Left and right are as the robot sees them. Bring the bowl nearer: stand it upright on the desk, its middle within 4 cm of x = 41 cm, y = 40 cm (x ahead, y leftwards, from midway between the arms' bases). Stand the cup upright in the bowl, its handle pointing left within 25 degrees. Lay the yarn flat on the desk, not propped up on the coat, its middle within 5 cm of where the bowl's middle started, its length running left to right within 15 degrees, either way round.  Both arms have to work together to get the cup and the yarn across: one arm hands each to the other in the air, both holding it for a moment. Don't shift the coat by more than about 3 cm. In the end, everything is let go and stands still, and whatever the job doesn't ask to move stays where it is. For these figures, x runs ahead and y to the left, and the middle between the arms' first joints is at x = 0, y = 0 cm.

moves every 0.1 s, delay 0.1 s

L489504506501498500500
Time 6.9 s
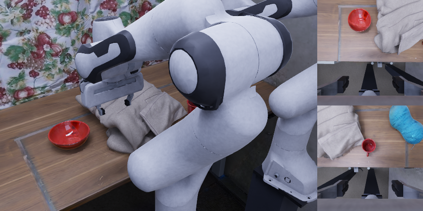C532 R565639538499600499581501558079e634552447 L466640466501600499581500559079e532551374

L477509512501496499500
L466514518501494499500
L458519522501493497500
L455521524501493497500
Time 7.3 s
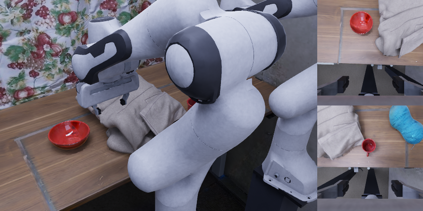C532 R565639538499600499581501558078e634552447 L461641469500600501579499561079e529550378

L454523525500493497500
L454523526500494497500
L455523527501494497500
L465519521501495497500
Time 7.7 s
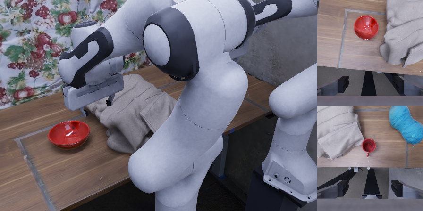C532 R565639538499600499581501558078e634552447 L449646474501600502575497566079e519546390

L465519521501495497500
L464520522502495497500
L460521524502494497500
L467518520502495497500
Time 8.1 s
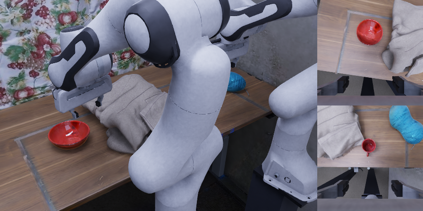C532 R565639538499600499581501558078e634552447 L439651480503600504571496571079e510545400

L466521520502495497500
L464523522502495497500
L460525524502495497500
L467521519502496498500
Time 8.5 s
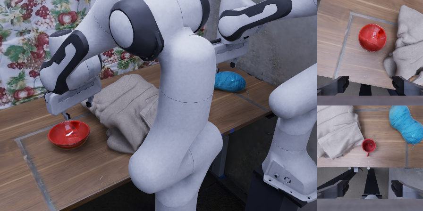C532 R565639538499600499581501558078e634552447 L429656486504600506565493575079e501547410

L466524520502496498500
L465526521502496498500
L462528523503495497500
L468524519502496498500
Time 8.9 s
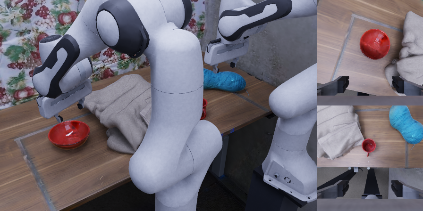C532 R565639538499600499581501558078e634552447 L421661490505600507562491578079e494550418

L469527519502496498500
L471527519502496498500
L472527518502496498500
L474525517502497499500
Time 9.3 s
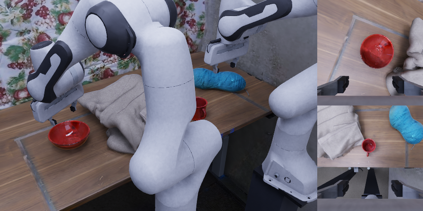C532 R565639538499600499581501558078e634552447 L413668495507599509557489581079e487554425

L480520513
L484517511502498499500
L487515510
L488513509
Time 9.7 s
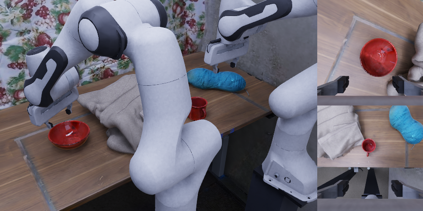C532 R565639538499600499581501558078e634552447 L408673498507599509555488583079e482558430

L489512508502499499500
L490512507
L490512507
L491512507502499499500
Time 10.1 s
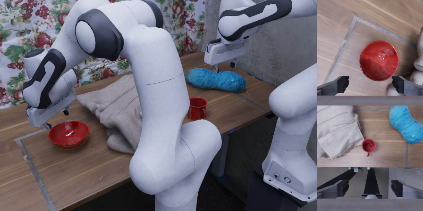C532 R565639538499600499581501558078e634552447 L406676499507599510553488584079e480560432

L492511507
L494509506
L496507505
L497505504
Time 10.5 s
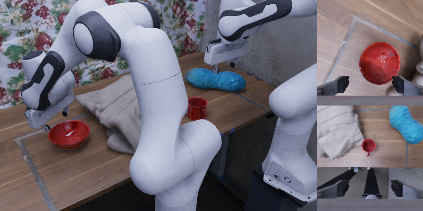C532 R565639538499600499581501558078e634552447 L404677500508599510552487584079e478561434

L498504503
L498503502
L499502501
L499502501
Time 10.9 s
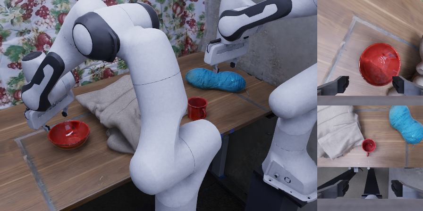C532 R565639538499600499581501558078e634552447 L404678500508599511552486584079e478562434

hold
hold
hold
hold
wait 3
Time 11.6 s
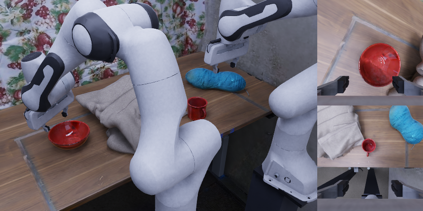C532 R565639538499600499581501558078e634552447 L403678501508599512552486584079e477562434

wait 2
L498507498504500498460
L497514496507500496460
L494525492512500493476
L491533488514500490500
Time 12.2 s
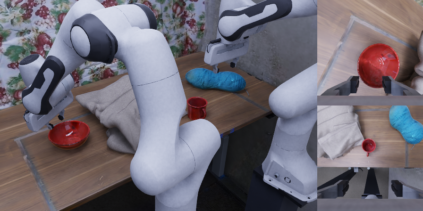C532 R565639538499600499581501558078e634552447 L403680501511598517552480583035e475563434

L491537488515500490512
L492537489514500491500
L494532496510500494500
L497527501507501496500
